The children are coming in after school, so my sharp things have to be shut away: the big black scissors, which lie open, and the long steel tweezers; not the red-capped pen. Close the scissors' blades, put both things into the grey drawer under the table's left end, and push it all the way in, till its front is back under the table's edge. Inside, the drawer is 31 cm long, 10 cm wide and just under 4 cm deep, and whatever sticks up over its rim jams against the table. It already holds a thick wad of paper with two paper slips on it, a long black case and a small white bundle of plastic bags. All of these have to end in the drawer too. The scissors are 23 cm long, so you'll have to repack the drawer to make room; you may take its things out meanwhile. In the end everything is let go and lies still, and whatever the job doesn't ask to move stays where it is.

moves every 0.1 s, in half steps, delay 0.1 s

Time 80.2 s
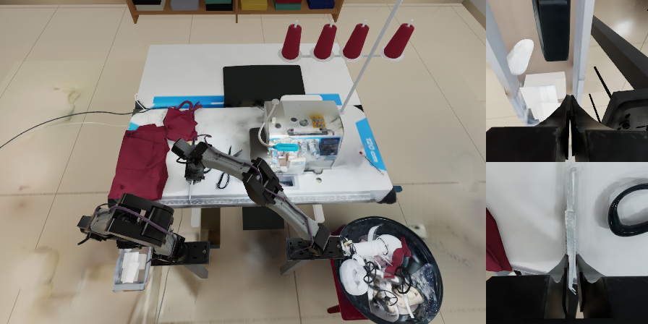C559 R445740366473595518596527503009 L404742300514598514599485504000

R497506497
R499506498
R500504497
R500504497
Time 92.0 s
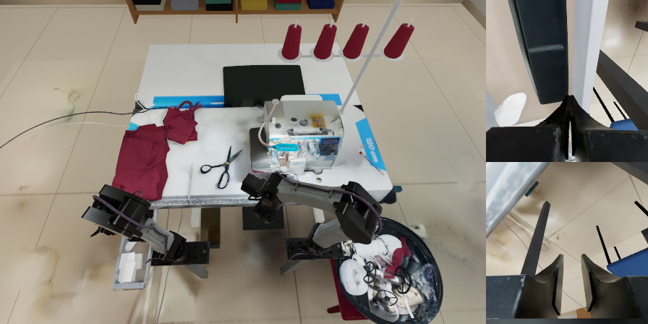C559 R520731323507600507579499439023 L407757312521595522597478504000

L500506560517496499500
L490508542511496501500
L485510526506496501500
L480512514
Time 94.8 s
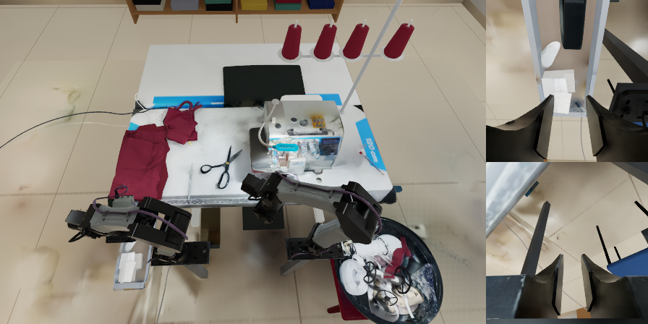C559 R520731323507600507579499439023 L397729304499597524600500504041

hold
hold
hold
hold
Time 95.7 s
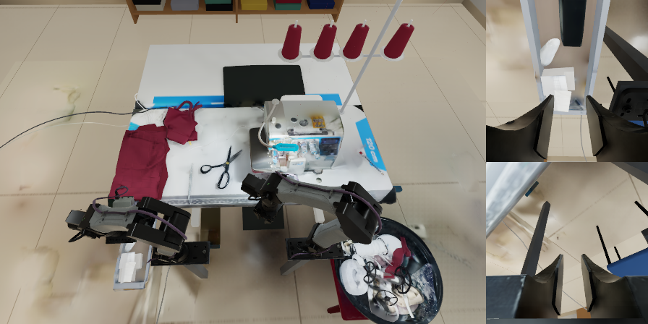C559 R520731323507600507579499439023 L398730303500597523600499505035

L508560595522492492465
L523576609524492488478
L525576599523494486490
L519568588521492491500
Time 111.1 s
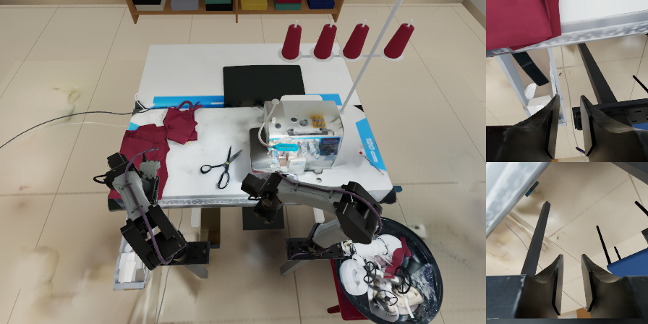C559 R520731323507600507579499439024 L419718336509597523599494490028

L583506629503500513510
L594510622505504512514
L603514618506508511508
L607518614508510509512
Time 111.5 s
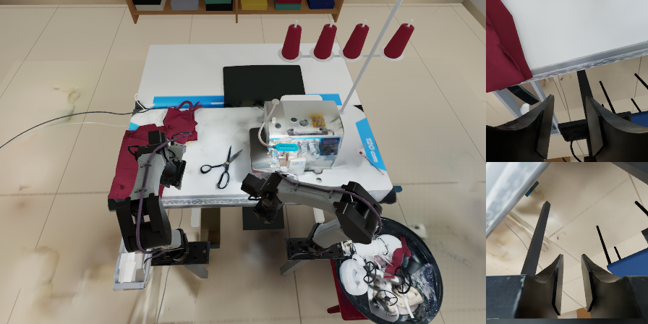C559 R520731323507600507579499439024 L440718355510598519597495477046

L612520613506512508508
L616522612506514508512
L618524610506516508508
L615524607508516506511
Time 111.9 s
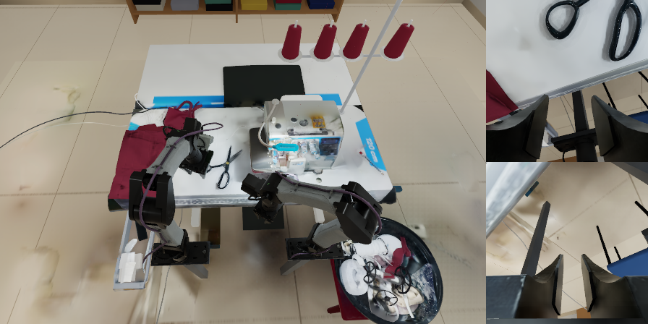C559 R520731323507600507579499439024 L458720367512598517593495464058

L614526606508516506507
L591524591509510505507
L568524573508508506500
L531522544505500506500
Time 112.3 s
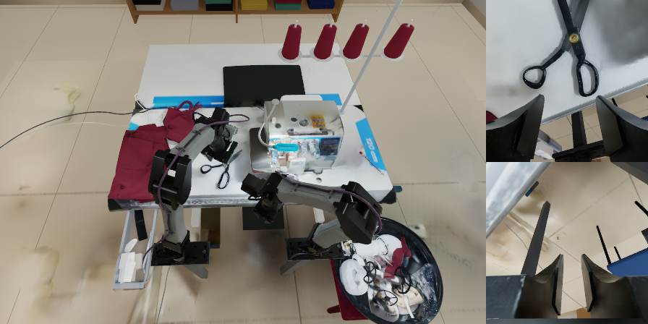C559 R520731323507600507579499439024 L477721381515597518588495453068

L510520531504496507500
L497520521504494507500
L497520518504496507500
L496522517502496509500
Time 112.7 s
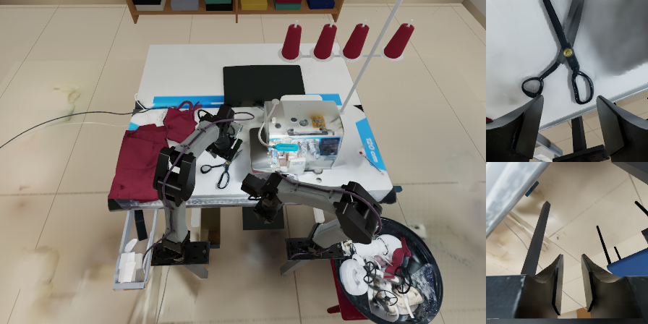C559 R520731323507600507579499439024 L480721384515597519587496452069

L496522517502496509500
L497518515502496506500
L499512511
L502502512
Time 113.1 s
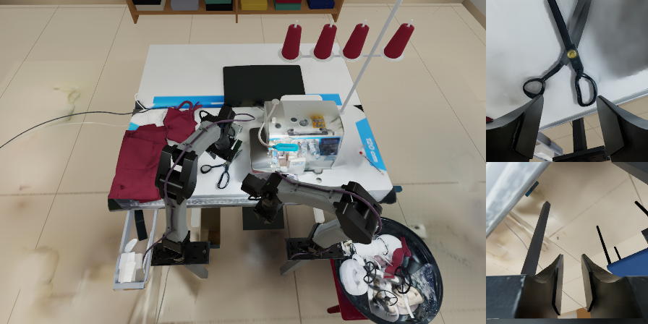C559 R520731323507600507579499439024 L479724384511598518588498453069

L505500509
L505500506
L504500505
hold
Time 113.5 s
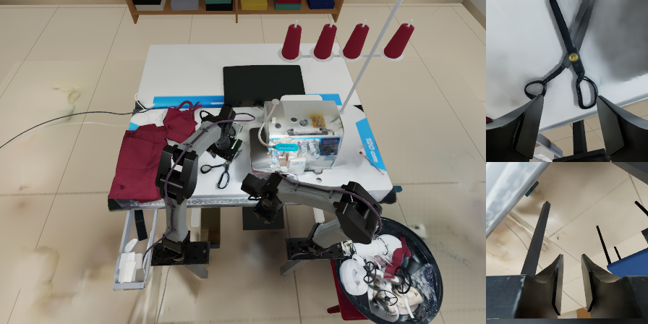C559 R520731323507600507579499439024 L480724386511597520588499453069

hold
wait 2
L503526510503500497500
L509548521507500496500
L506572511503500497500
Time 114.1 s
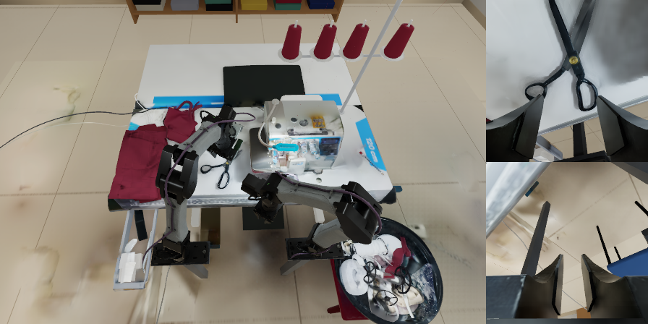C559 R520731323507600507579499439024 L480725387512597522588500453069

L498590491496500501500
L496574485494500502500
L498552488
L499532493
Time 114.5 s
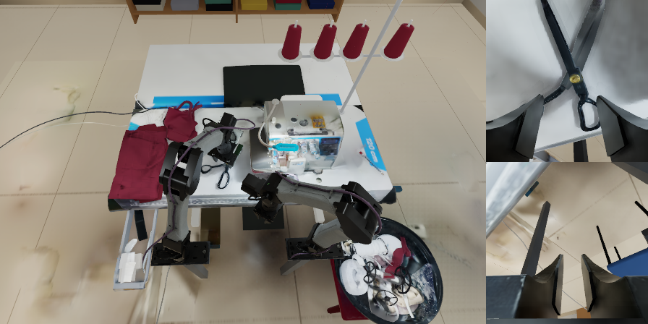C559 R520731323507600507579499439024 L480736388512597521588500453069

L499526493
L496530485496500501500
L495532481494500502500
L492530478491500502500
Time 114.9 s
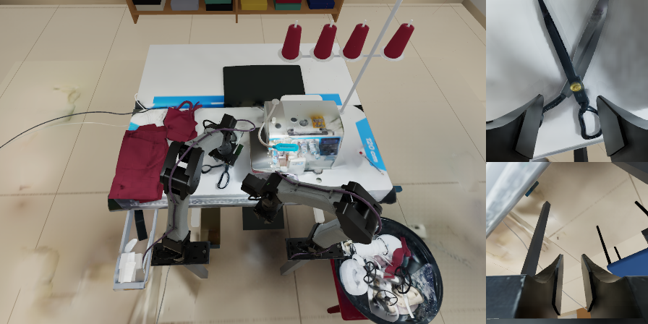C559 R520731323507600507579499439024 L481738389512597523589500453069

L493524479493500504500
L493518479494500502500
L495516481494500502500
L495514481494500502500
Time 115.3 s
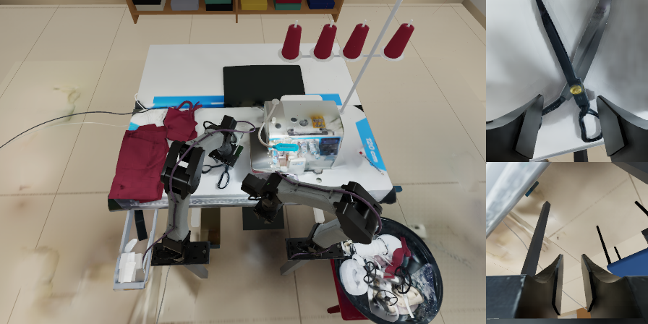C559 R520731323507600507579499439024 L481739389512597522589500453069

L495514481494500502500
L494512484
L495508488
L496504493
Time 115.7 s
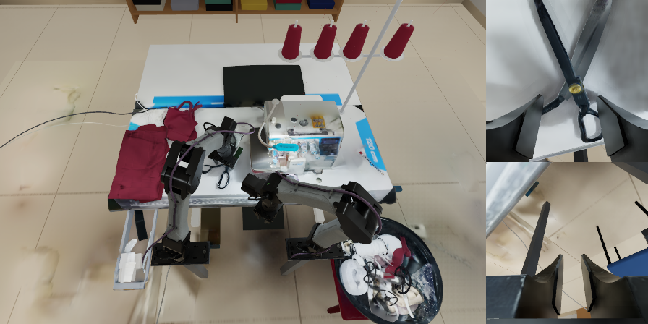C559 R520731323507600507579499439024 L480740387512597521589499453069

L496504493
L496504493
L496504493
L496504493
L496504493
L496504493
L496504493
L496504493
L496504493
L497502490497500500460
L494500487497500500460
L493500488498500501460
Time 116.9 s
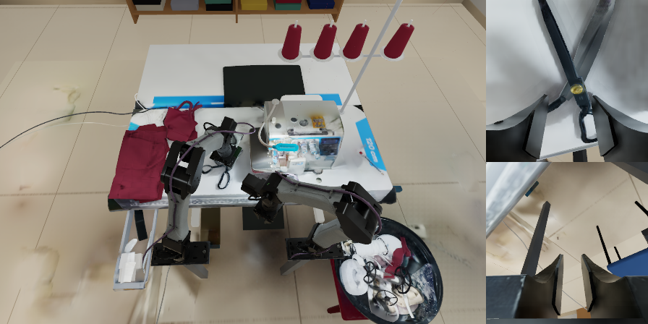C559 R520731323507600507579499439024 L481740387512597521588499453032

L491500489497500503468
L492500491497500503472
L492500491497500503472
L492500491497500503472
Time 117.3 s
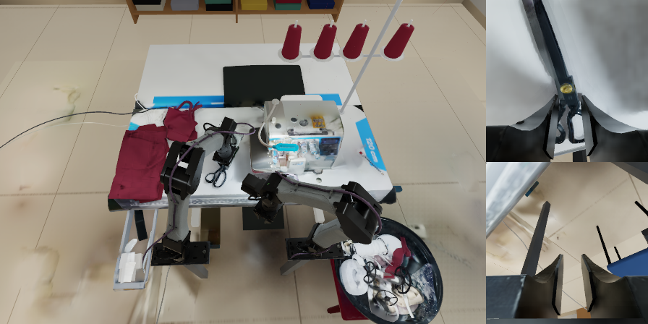C559 R520731323507600507579499439024 L481740387512597521589499454029

L492500491
L492500491
L492500494
L492500494
L492500494
L494500492
L494500492
L494500492
L492500494
L492500494
L492500494
L494500492
L494500492
L494500492
L486474480493500504490
L480450467487500506490
L479420471489492506490
L478392479494486502490
L466374497507462499490
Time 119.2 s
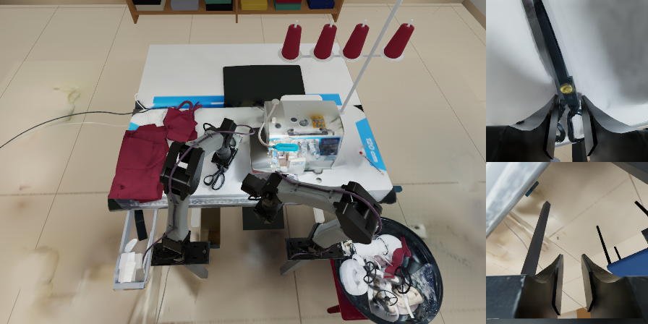C559 R520731323507600507579499439024 L479740382509598515589498454029

L454362510517438496490
L415376501519404497490
L385400484514380498490
L360426463508362501490
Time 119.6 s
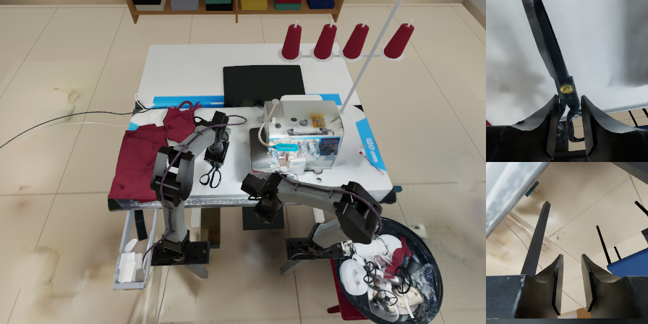C559 R520731323507600507579499439024 L470727381504598520599499483028

L350442445504352502490
L351450439504348502490
L354450437510348502490
L356452433511346504490
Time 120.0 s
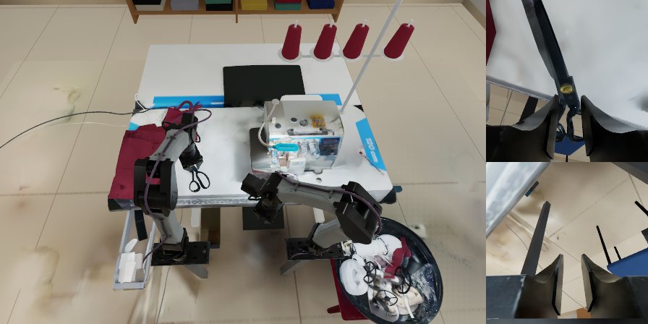C559 R520731323507600507579499439024 L442723372487598514579502562028

L358456428509346505490
L364460423509348505490
L367466418507348505490
L376468403507350505490
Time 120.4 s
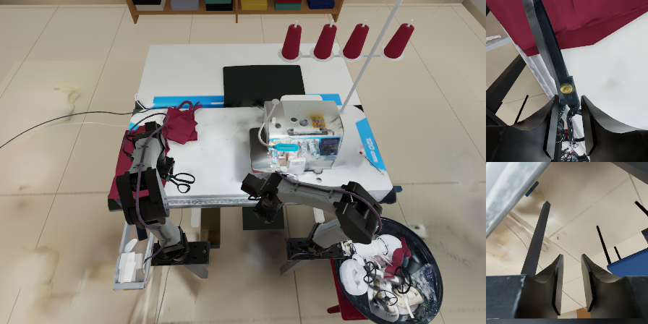C559 R520731323507600507579499439024 L418721359478598500511502599028

L382470395507350505490
L398474380508352506490
L410476369509356508490
L431492360509360511490
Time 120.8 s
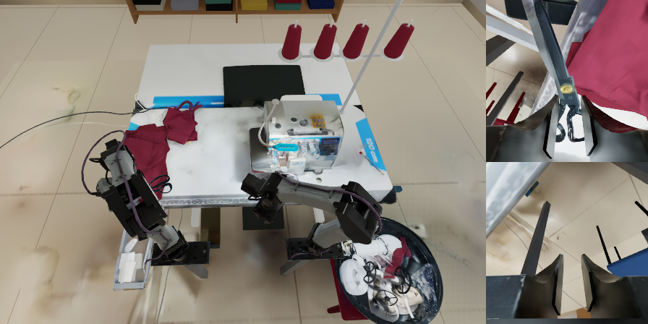C559 R520731323507600507579499439024 L401722343482597487445501584028

L442504355509362511490
L466524362506374511490
L478538373506386511490
L480542413507416515490
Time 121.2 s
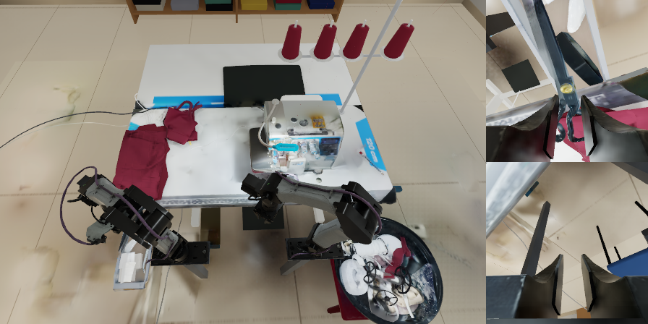C559 R520731323507600507579499439024 L395730313498597475402503520028

L471540446508440519490
L463538484509466521490
L460542499508480519490
L473544505506490511490
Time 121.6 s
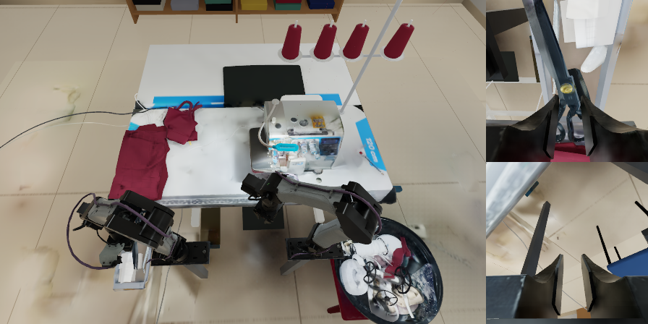C559 R520731323507600507579499439024 L396739305502597475400501496028

L487548503503494503490
L485528504504496505490
L478506508505496509490
L469492510506496511490
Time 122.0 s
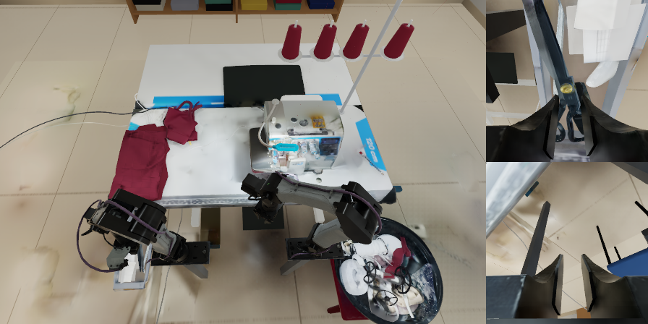C559 R520731323507600507579499439024 L398747304505596474400504495028

L472488510505496509490
L476488509505496506490
L479488507505496506490
L479488507505496506490
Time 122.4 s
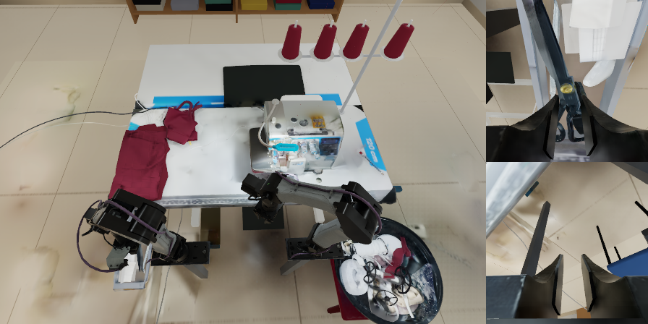C559 R520731323507600507579499439024 L397747304503597475400502494028

L481488508504498505490
L482488510504500505490
L486490509
L498496504
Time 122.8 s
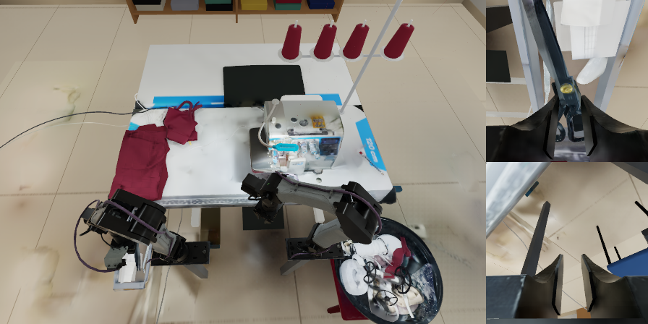C559 R520731323507600507579499439024 L395746305501597475400499493028

L504498502
L504500502
L504500502
hold
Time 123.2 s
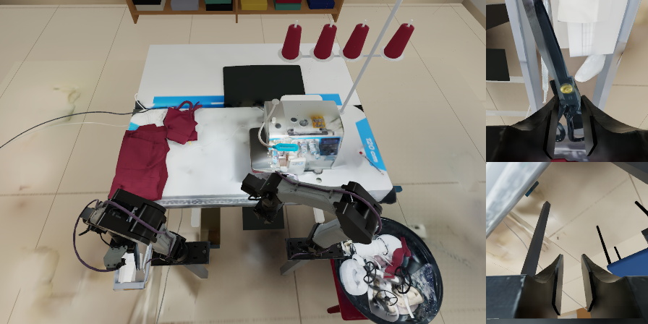C559 R520731323507600507579499439024 L394746305501597476400499493028

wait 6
L502508499504500502490
L498518501511500504490
L500528500511500504490
L500534500508502504490
L497536500505504503490
L496538501504504502490
